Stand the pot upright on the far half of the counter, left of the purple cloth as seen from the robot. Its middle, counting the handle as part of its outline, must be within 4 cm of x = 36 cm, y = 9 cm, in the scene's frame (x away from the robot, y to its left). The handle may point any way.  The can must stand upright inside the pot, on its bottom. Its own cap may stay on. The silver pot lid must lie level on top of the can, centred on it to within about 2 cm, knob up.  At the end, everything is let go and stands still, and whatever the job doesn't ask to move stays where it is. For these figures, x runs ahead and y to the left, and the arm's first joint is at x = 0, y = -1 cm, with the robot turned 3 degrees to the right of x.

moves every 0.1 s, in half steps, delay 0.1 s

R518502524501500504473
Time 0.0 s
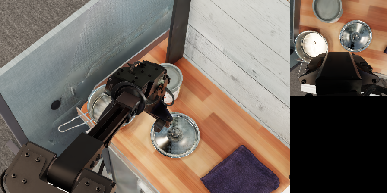C562 R502691343498600509420493559049

R536506545501500508473
R527510531496500508486
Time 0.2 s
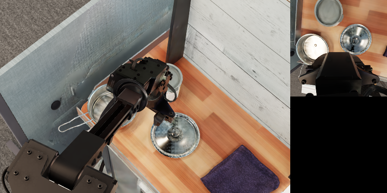C562 R504690346498599511419492559031

R528516527495502510500
R531512538495500512500
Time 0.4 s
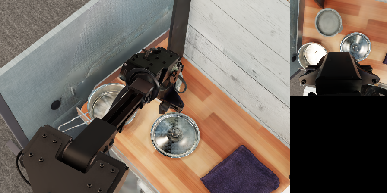C562 R507690350496599511420490559023

R535512543497500511500
R526514529497500509500
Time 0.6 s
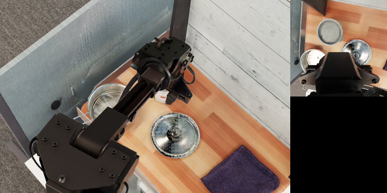C562 R510690355493599512420487559023

R519520521496502508500
R514522517496500508500
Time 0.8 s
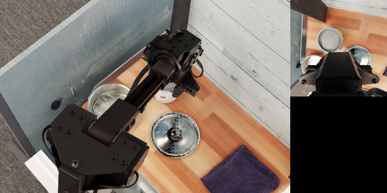C562 R513690358491599512421486560023

R511524513496500508500
R509522510496500506500
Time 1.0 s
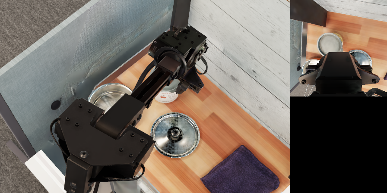C562 R515692361490599513421484560023

R506518506496498506500
R504516507496498506500
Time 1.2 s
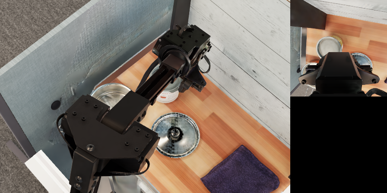C562 R516693362489599513422484560023

R506514504496500506500
R504516507
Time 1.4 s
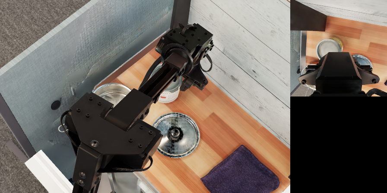C562 R517694363488599512422483560023

R504514505
R500512500
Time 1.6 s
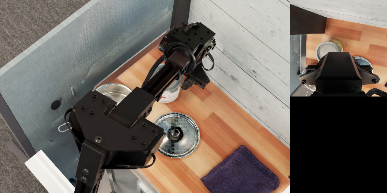C562 R518694364488599512422483560023

R499510496
R497508497
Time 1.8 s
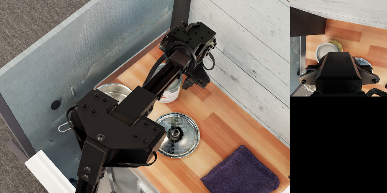C562 R518695364488599512422483560023

R497508497
R496508495
R497506497
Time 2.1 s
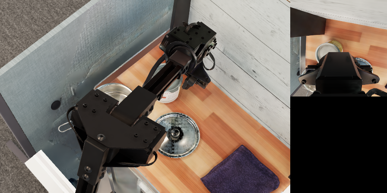C562 R518695364488599512422483560023

R497504497
R499504498
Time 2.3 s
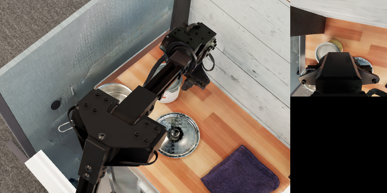C562 R517695364487599511422483560023

hold
hold
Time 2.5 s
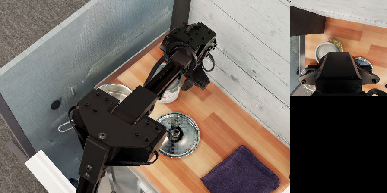C562 R517696364487599511422483560023

hold
hold
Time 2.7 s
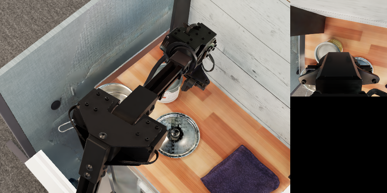C562 R517696364486599511422483560023

R499508498
R497514497
R496518495
R499516498501502502500
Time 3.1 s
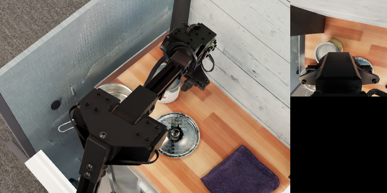C562 R517696364486598510422483560023

R499518498
R502518499
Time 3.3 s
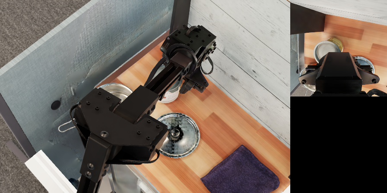C562 R517698363484598509422482560023

R500520500
R503516501
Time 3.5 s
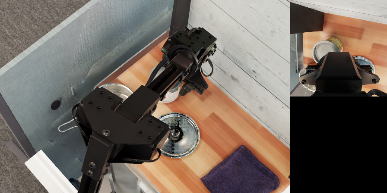C562 R516699363483598509422482560023

R503510503
R503508501
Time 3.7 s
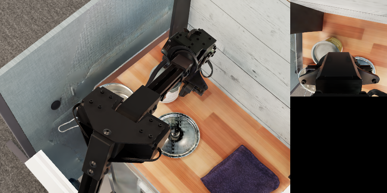C562 R516699363483598509422482560023

R503508501
R503506503
R503508503
R500506500
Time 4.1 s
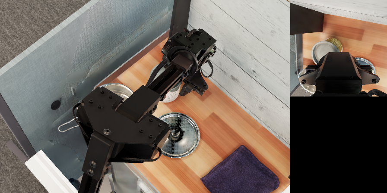C562 R517700363484598510422481560023

R502504499
R502504499
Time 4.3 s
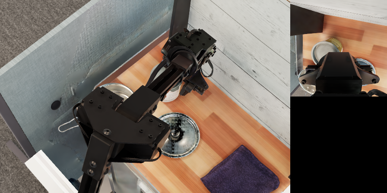C562 R517700364484598510422481560023

hold
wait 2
R499502498500500500483
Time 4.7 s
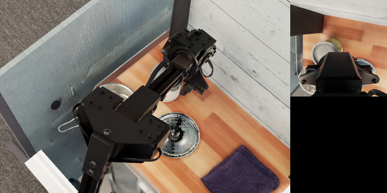C562 R517700364485598511422481560023

R500502500500500500483
R500502500499500498492
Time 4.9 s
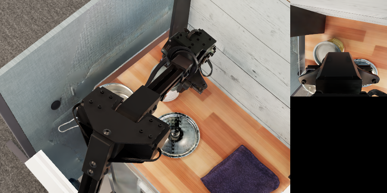C562 R517699364483598512423479561011

hold
hold
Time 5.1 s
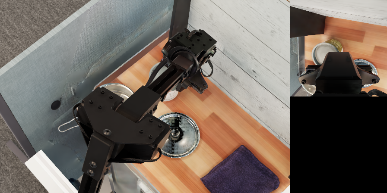C562 R517699364484598513423479561008

hold
R500474500
R502450499499500498500
R504430501
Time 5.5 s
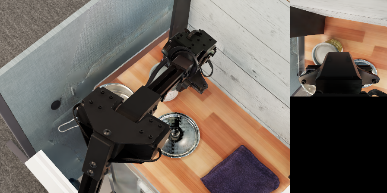C562 R517699364484598512423480561008

R501416504
R503432510506500498500
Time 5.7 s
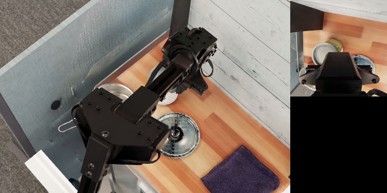C562 R516696363483598508423481561008

R501458508507500496500
R499476503
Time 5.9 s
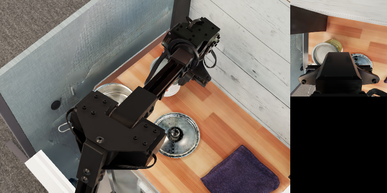C562 R517692363484598510423481561008

R499478503
R499478503
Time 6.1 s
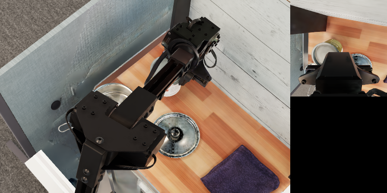C562 R517691363484598510423481561008

R499478504
R498484501
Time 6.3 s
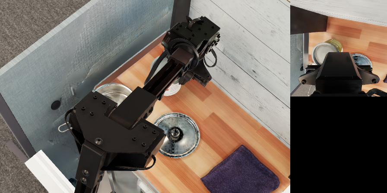C562 R517691363485598511423481561008

R501490502
R501494502
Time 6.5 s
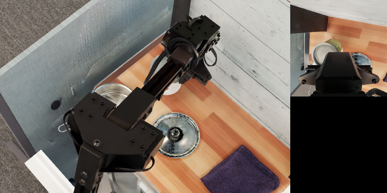C562 R517690363485598511423481561008

R499496503
hold
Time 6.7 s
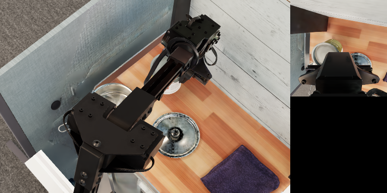C562 R517689363485598511423481561008

hold
R476488491499500503500
R452478480
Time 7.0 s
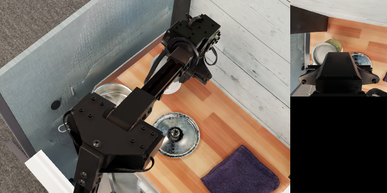C562 R517689363485598512423481561008

R435482475
R424494472
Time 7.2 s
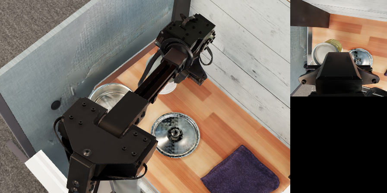C562 R513686361485598511424481562008

R427500475
R430512478505496496500
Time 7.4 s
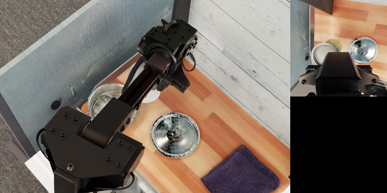C562 R505686357483598508424482562008

R437522480508498498500
R439524482
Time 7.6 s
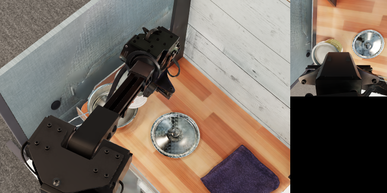C562 R499687354484598508423482562008

R459516490
R476522497
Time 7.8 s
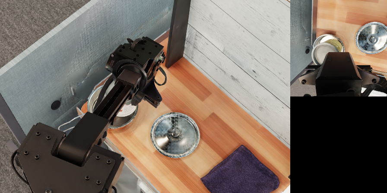C562 R495689352485599508423483561008

R488532502
R490534501502498499500
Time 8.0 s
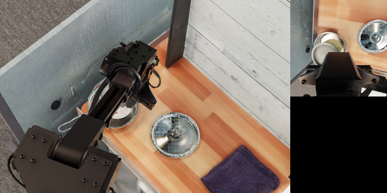C562 R493691351485598509423483561008

R490530501
R492528501
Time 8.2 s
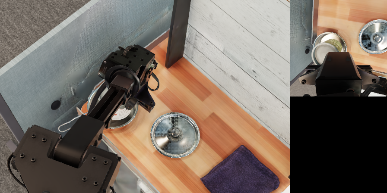C562 R493692351486598510423483561008

R492526501
R492524502
